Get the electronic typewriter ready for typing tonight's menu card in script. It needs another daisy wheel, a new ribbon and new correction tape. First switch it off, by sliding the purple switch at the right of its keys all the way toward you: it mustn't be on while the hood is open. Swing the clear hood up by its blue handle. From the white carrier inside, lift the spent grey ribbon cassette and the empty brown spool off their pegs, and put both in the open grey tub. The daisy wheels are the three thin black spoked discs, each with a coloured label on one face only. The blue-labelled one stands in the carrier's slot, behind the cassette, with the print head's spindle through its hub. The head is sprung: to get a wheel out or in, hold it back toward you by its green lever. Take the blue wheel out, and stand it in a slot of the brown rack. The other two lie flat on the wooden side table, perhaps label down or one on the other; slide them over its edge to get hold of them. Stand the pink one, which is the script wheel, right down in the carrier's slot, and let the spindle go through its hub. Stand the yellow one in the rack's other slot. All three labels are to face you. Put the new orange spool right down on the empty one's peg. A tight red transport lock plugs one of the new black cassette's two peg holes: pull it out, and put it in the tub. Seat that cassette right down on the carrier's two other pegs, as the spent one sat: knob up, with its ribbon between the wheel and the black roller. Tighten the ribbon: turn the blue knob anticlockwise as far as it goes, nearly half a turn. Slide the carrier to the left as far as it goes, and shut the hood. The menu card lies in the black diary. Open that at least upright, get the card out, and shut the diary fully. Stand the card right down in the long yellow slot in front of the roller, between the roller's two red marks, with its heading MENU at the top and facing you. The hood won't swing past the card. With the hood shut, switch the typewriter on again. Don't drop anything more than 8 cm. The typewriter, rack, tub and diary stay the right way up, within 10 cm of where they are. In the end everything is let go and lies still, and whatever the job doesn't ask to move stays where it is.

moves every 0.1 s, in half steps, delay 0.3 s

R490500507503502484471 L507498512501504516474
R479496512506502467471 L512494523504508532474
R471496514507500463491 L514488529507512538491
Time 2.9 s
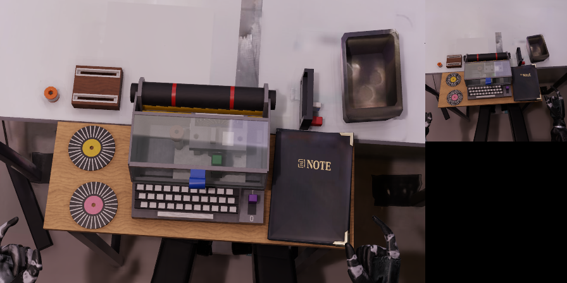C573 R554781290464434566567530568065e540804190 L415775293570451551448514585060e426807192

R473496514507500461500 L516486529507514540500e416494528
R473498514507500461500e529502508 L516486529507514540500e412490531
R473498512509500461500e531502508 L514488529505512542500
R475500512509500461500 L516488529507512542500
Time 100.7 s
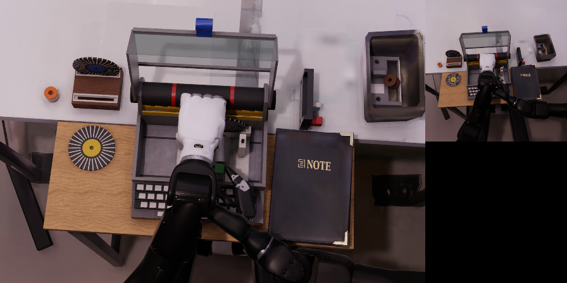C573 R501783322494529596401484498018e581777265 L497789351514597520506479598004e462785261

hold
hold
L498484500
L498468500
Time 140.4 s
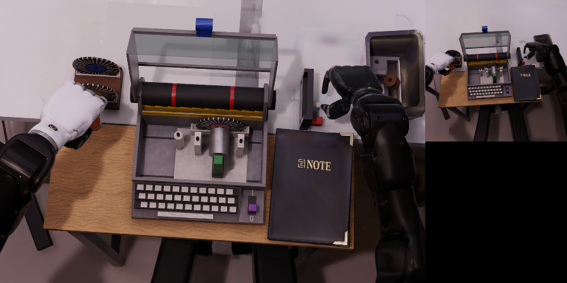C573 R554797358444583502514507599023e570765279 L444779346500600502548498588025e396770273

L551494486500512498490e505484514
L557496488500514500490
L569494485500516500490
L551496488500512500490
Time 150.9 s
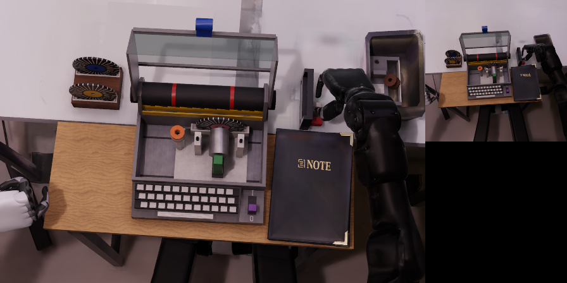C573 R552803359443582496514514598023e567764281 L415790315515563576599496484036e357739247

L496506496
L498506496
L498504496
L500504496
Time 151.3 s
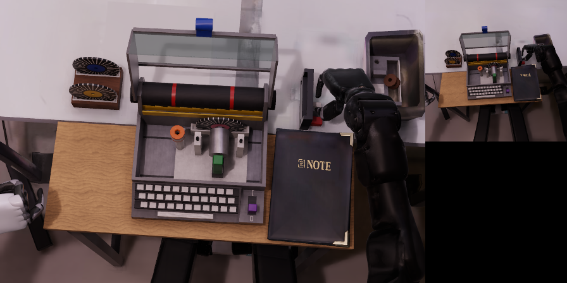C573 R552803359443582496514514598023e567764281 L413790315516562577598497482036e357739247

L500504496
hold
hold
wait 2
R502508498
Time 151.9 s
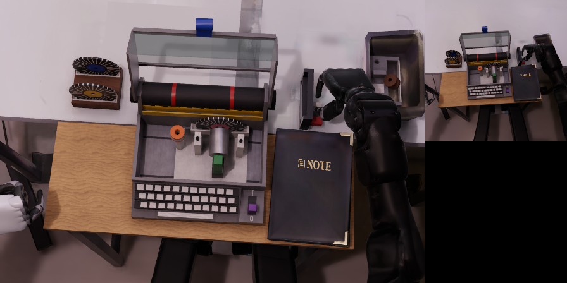C573 R552803359443582496514514598023e566764281 L413791314516562577598497482036e357739247

R502514496
R502516496
R502518496
R502518496
R500518496
R500518496
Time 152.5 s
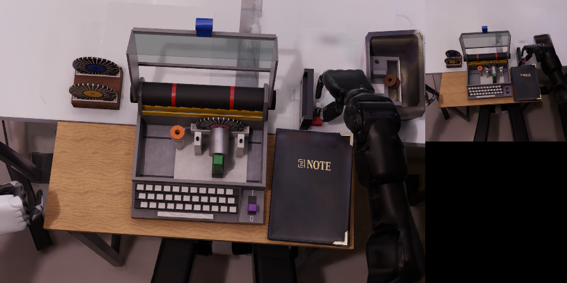C573 R552805359443582497514513598023e566765281 L413791314516562577598497482036e357739247

R500512498
R502506498
R502504498
R502504498
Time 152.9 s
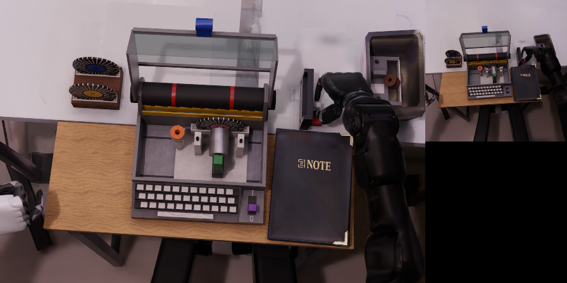C573 R552807359443582497514513598023e566766280 L413791314516562577598497482036e357739247

R502504498
R502504498
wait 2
R500502498500500500478
R500502500500500500478
R500500500500500500495
R500500500500500500495
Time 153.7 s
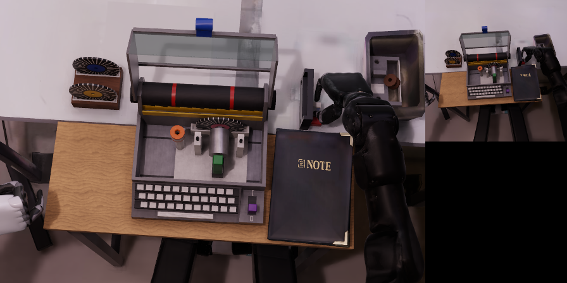C573 R552808358443582497514513598009e566766280 L413791314516562577598497482036e357739247

R500500500500500500495
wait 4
R500484504
R502468506
R503462508
R503458510
R503456510
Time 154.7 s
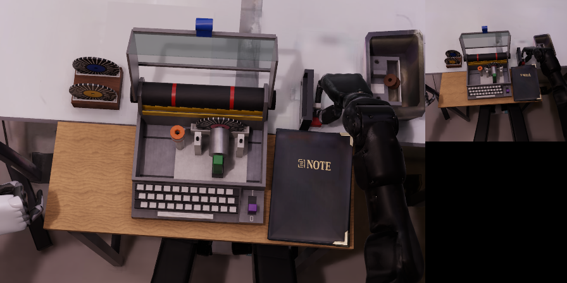C573 R552807358443582495513515598009e566765280 L413791314516562577598497482036e357739247

R503458510
R503470510
R503480508
R500486506
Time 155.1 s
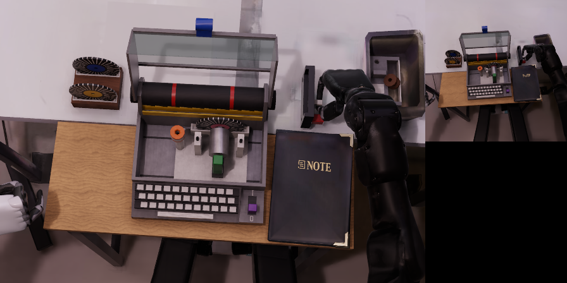C573 R552802358443582495513515598009e567764281 L413791314516562577598497482036e357739247

R500488504
R500488504
R500488504
R502490504
R500494502
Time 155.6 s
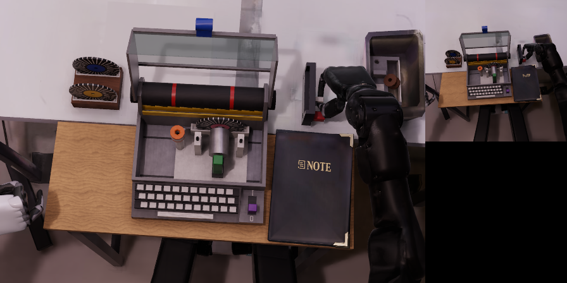C573 R552800359443582495513514598009e567763282 L413791314516562577598497482036e357739247

R500496502
hold
hold
hold
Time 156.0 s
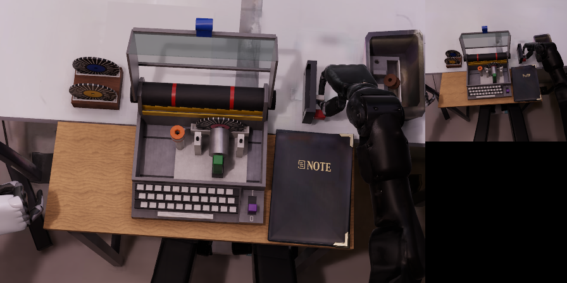C573 R552799359443582496513514598009e567762282 L413791314516562577598497482036e357739247

hold
R506480498
R512456497
R509452485514490497495
R504462470526478494495
R500482446527474492495
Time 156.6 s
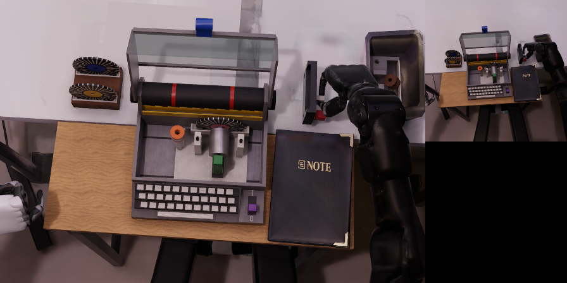C573 R553796358443582495513515598009e569763281 L413791314516562577598497482036e357739247

R501492434523474492495
R493490430525472492495e561538437
R491486428527474492495e559530437
R501496454516486493495
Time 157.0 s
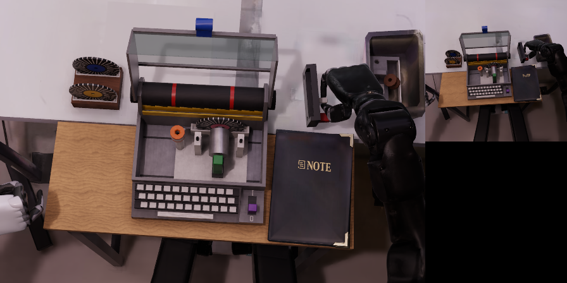C573 R551788352446584502496496600009e577768274 L413791314516562577598497482036e357739247

R495496456516486493495
R480488445521478492495
R483492455518482495495
R481498457516484495495
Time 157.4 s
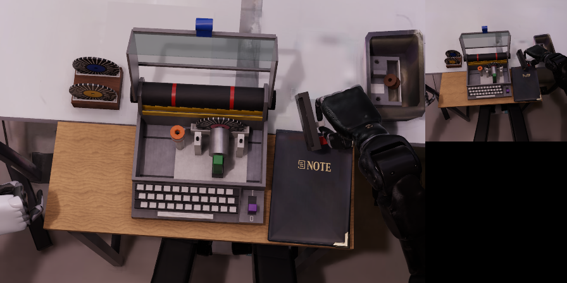C573 R549785342449586506482482597009e585773265 L413791314516562577598497482036e357739247

R466494450522480494495
R469496460518482495495
R465500463516482495495
R453494459521480492495
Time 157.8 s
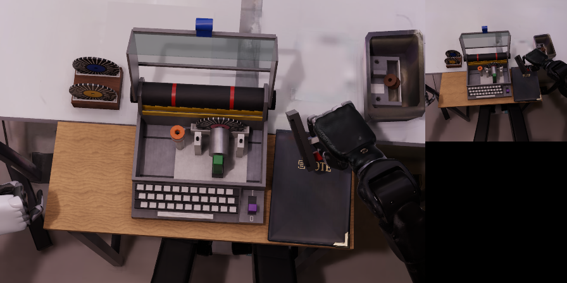C573 R544781334451586512468469590009e588776259 L413791314516562577598497482036e357739247

R459494467518482497495
R453496467518480497495
R443496466522478494495
R452496472516482497495
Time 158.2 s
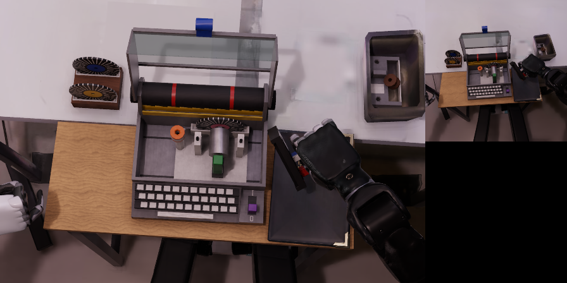C573 R536780327453587516456461580009e589779255 L413791314516562577598497482036e357739247

R450498474516482497496
R440494472524478494496
R448496474516480497496
R444496476516480499496
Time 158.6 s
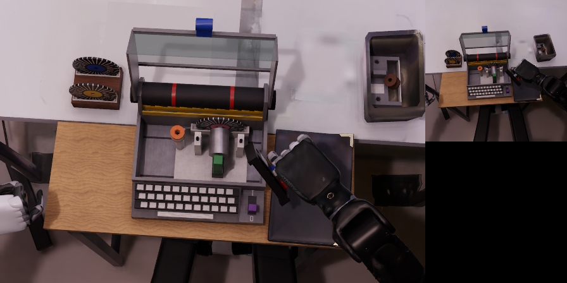C573 R528779324454586522445453569009e587782253 L413791314516562577598497482036e357739247

R436492479522480496496
R442494478516482497496e491498513
R438496479518480497496e491494517
R435494485526476494496
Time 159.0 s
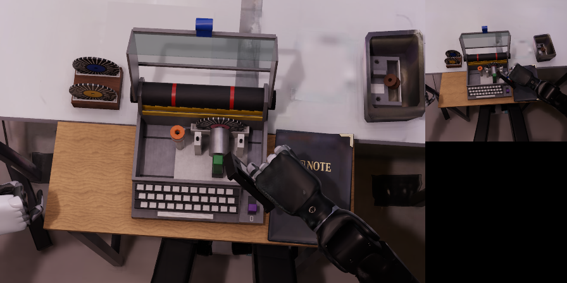C573 R518778320455585528435447554009e585783254 L413791314516562577598497482036e357739247

R449496486518482497496
R443500484516482497496
R433498483522478494496e482492527
R441498482516480497496e488484529
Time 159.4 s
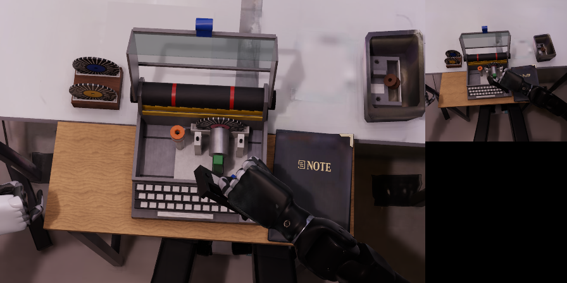C573 R506777316454583532426444538009e582783256 L413791314516562577598497482036e357739247

R441496486518482497496
R433496491524480494496
R441500486516480497496
R437500485518480497496e476484532
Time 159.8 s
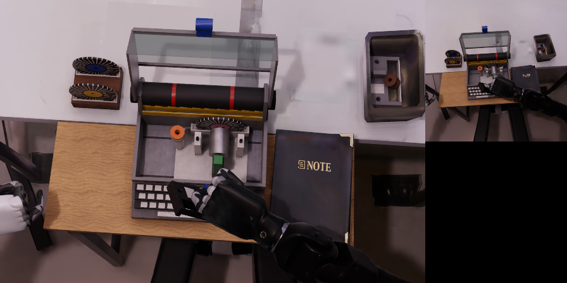C573 R496776315452580537421443521009e579782260 L413791314516562577598497482036e357739247

R431500487524478494496e473478538
R443500490518482495496
R441498490518482497496
R429504489524476494496
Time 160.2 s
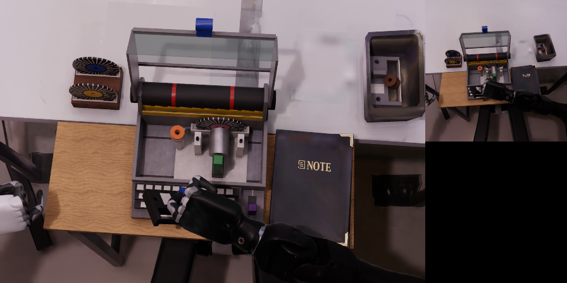C573 R483778312451577541416445501009e574780265 L413791314516562577598497482036e357739247

R441506488518480495496e468480532
R441506490518480495496e466476535
R431506493524478494496
R445504494518484497496
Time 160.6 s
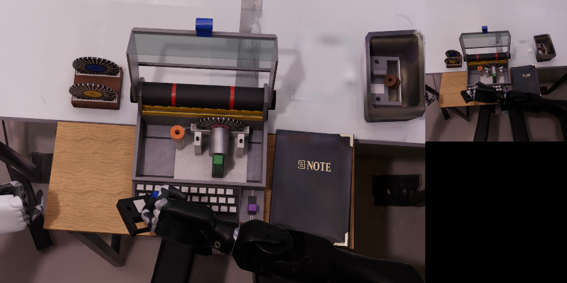C573 R472779311448574543415449485009e567778270 L413791314516562577598497482036e357739247

R441508492518480497496
R431514495524476494496
R448510498516484495496e458478525
R446512496518482495496e454478524
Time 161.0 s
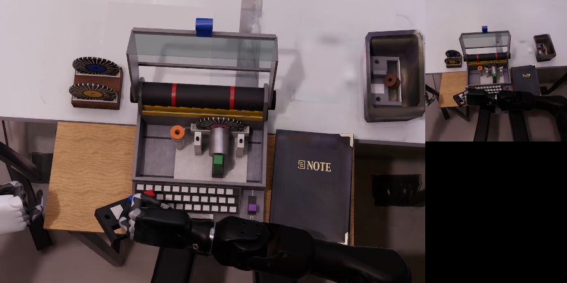C573 R462780310445569547417456467009e560775276 L413791314516562577598497482036e357739247

R436520501525476492496
R452518502518484495496
R450520500516482495496
R440530502523476492496
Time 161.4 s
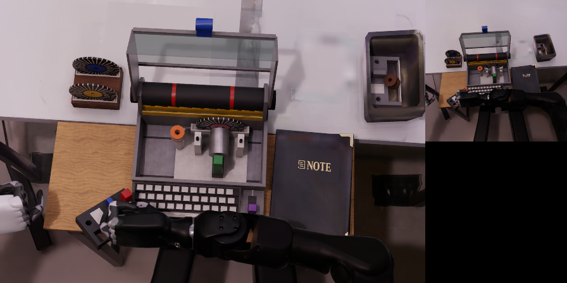C573 R451784311443565549420467450009e552771279 L413791314516562577598497482036e357739247

R454524505518486495496
R454522501518484495496
R452530504523478492496
R462526503518484493496
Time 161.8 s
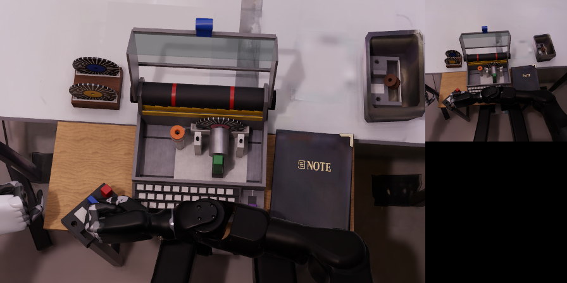C573 R443789313441562551424477439009e542769282 L413791314516562577598497482036e357739247

R466522499514486495496
R470522498516484497496
R474522500514486495496
R482522495506492498496
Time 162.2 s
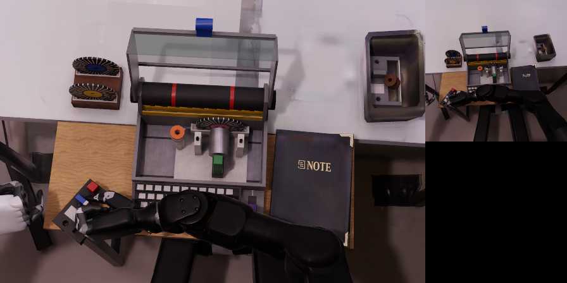C573 R436793314437558551431488428009e533767282 L413791314516562577598497482037e357739247

R488518495
R493520490
R497520490
R497518490
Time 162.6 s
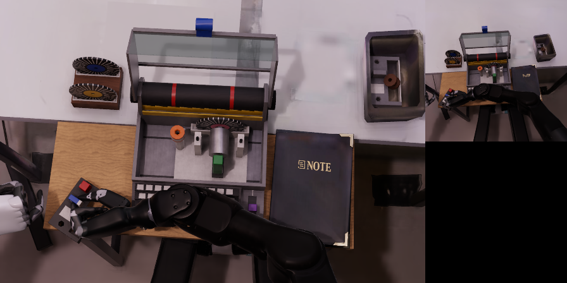C573 R433797315435556551435494424009e527767281 L413791314516562577598497482037e357739247

R495518492
R495518490
R495514490
R495508490
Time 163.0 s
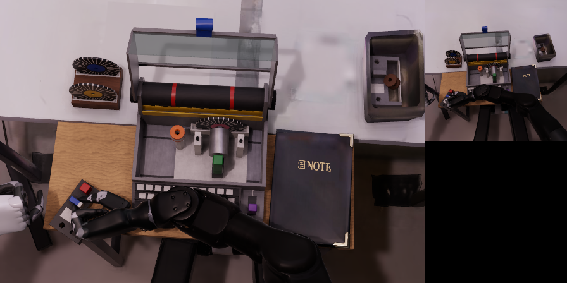C573 R433800314435557551435494424009e526769279 L413791314516562577598497482037e357739247

R497506492
R497506490
R497506490
R497506492
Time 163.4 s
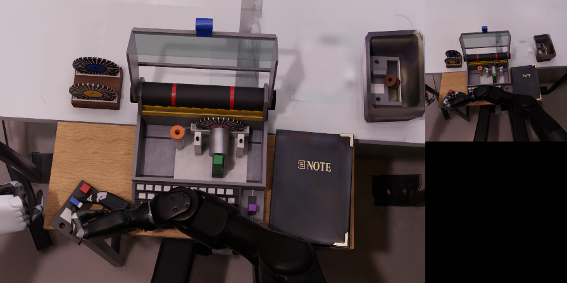C573 R433801314435556551435494424009e525769279 L413791314516562577598497482037e357739247

R498504494
R500502496
hold
hold
hold
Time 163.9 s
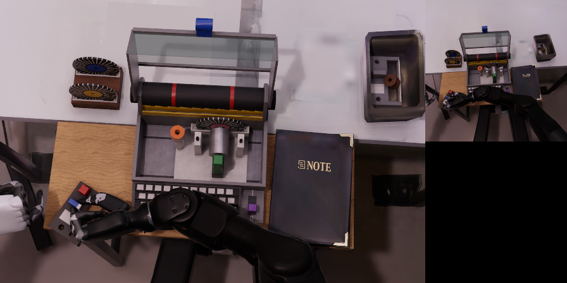C573 R433801314434556551435494424009e524769278 L413791314516562577598497482037e357739247

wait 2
R502502500500500498517
R502502500500500498517
R500502502500500500508
R498494504
R498494504
R498496502
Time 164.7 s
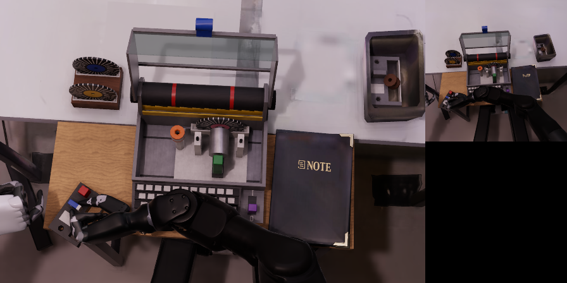C573 R433803313435557550436494423015e524770278 L413791314516562577598497482037e357739247

R498496502
hold
R500478504
R501458508
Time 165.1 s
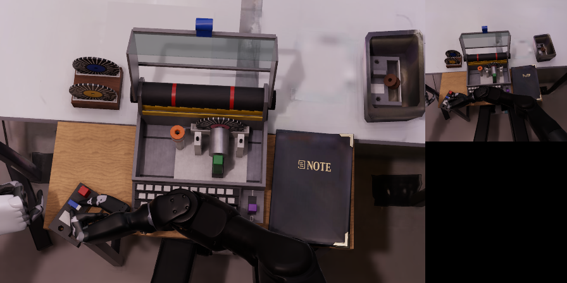C573 R433802313435557550436494423015e525769279 L413791314516562577598497482037e357739247

R505460510492508499500
R509470511484514497500
R510484505476518498500
R512492505472520498500
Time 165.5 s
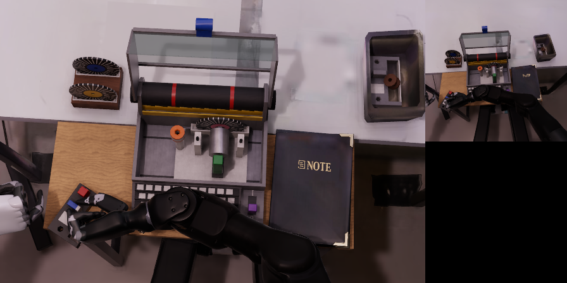C573 R432797314436558550434492425015e527768280 L413791314516562577598497482037e357739247

R512494505470520498500
R514496505470522498500
R515494507470522498500
R514496505470522498500
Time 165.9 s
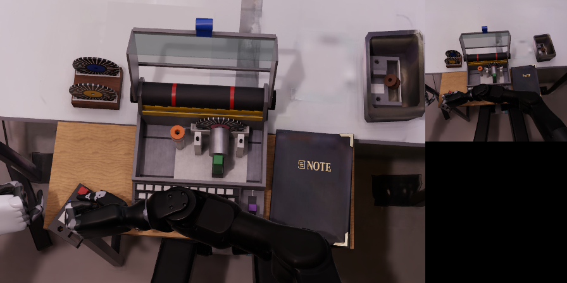C573 R434795315443569546425480437015e530767281 L413791314516562577598497482037e357739247

R515498507470522496500
R514498505470522496500e511490507
R510498505470522498500e507486510
R508498505474520496500
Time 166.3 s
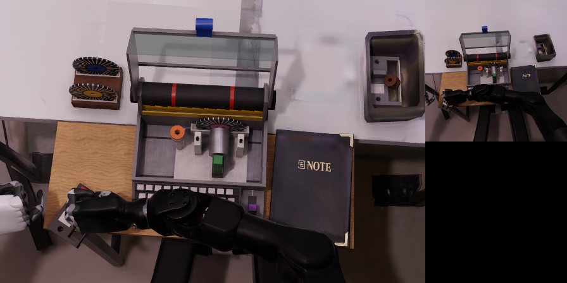C573 R437794317452579538415469456015e533768281 L413791314516562577598497482037e357739247

R507496508472522496500
R506496506470522496500
R506500506470520496500e497482510
R504504506470520496500e495478512
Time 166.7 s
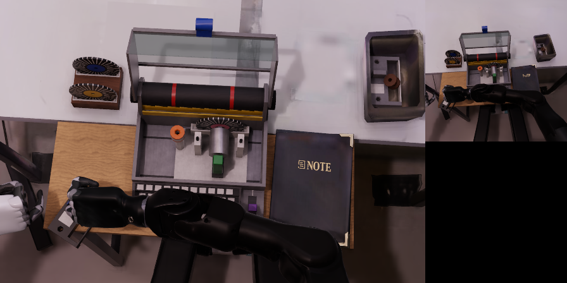C573 R439795319459587527409463479015e533767282 L413791314516562577598497482037e357739247

R505498514475522494500
R501494514474524496500
R495494508472522498500
R492496507470522496500e479478508
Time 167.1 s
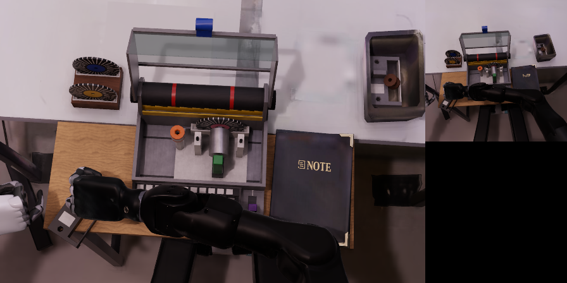C573 R441796321464593512407464502015e532765283 L413791314516562577598497482037e357739247

R492498507470522496500e477476508
R495496508475522494500
R492498505473522494500 L527510492506512502500
R488500503472522496500 L553520482510520503500
